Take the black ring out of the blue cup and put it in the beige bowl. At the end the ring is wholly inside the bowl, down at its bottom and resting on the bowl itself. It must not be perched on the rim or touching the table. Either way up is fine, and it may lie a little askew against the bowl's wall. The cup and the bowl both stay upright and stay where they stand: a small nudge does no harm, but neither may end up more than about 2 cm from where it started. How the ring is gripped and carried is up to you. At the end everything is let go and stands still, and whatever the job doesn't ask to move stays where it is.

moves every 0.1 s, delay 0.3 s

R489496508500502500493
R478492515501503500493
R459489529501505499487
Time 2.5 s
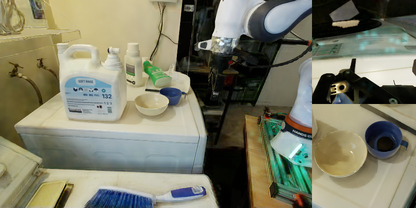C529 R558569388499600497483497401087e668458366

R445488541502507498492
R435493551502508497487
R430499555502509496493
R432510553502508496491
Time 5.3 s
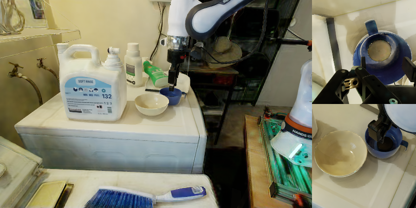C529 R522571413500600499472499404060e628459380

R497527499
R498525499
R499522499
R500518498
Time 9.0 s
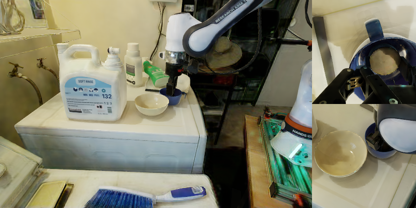C529 R520584413499600500472499404049e622462382

R467463459
R457485450
R455504450499500497490
R454515454499500496490
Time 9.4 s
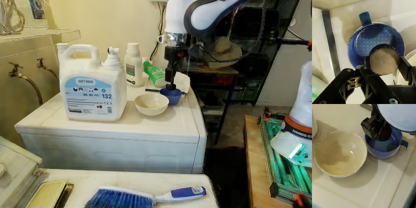C529 R517567410498600500471500404049e627460379

R461518466499500496490
R468516475499500496490
R479510487499500497490
R487504494
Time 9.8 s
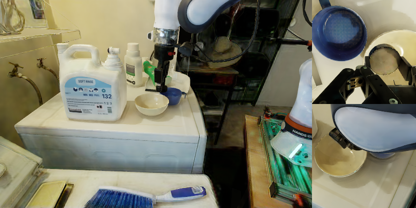C529 R506565395497600500472500404049e621462378

R493500497
R496497498
R498497498
R498498497
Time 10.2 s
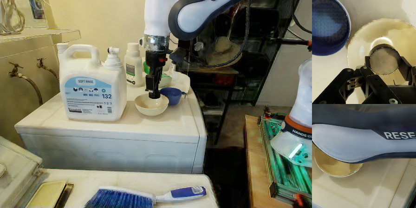C529 R500569391498600500471499404049e615465379

R499499497
R499499497
R499499497
R499499497500500497490
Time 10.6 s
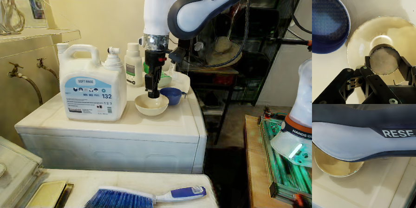C529 R499569391498600500471499404049e614465379

R499499497500500497490
R499499497
R499500497
R499500497
R498500497
R499500498
R499500498
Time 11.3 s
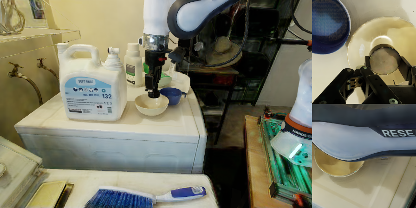C529 R499569391498600500471500404049e614465379

hold
R496512499
R494522499
R493525499
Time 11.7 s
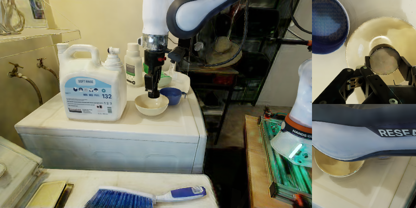C529 R499568390499600500471500404049e613465379

R492527499
R492524500
R493520501
R495516501
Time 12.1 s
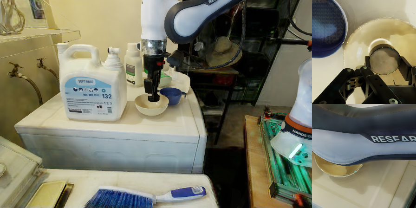C529 R499573390501600500471500404049e611466380

R496513501
R497508501
R497508500
R498508500
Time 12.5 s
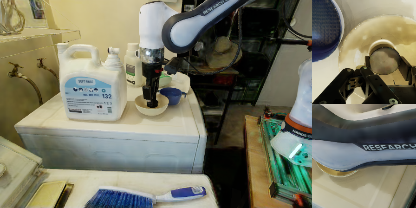C529 R498579390502600500471500404049e608468380

R498510500
R499511501
R499509501
R500506501
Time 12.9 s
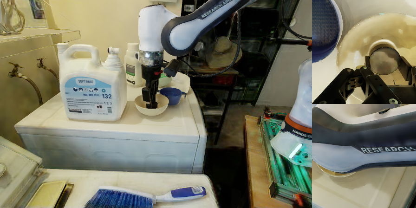C529 R497581389502600500471500404049e607469381

R500504501
R500502500
hold
R500502500
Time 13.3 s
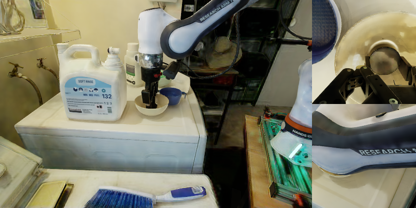C529 R497583390502600499471500404049e606470381

R500502501
R500502501
R501502501
R502502501
R502501500
R502501500
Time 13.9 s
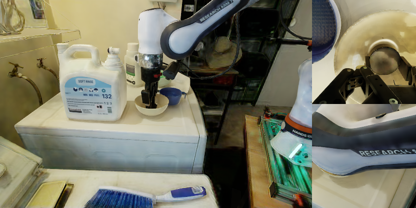C529 R497583390501600500471500404049e606470381

hold
hold
R502499500500500501514
R502499500500500501510
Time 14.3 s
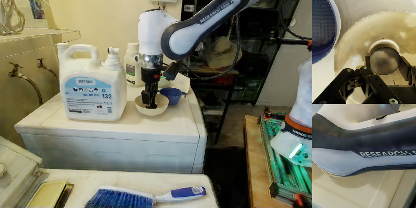C529 R497584390501600500471500404049e606470381

R502490500500500501511
R502481500500500500505
R502464500500500500508
R503449500500500500508
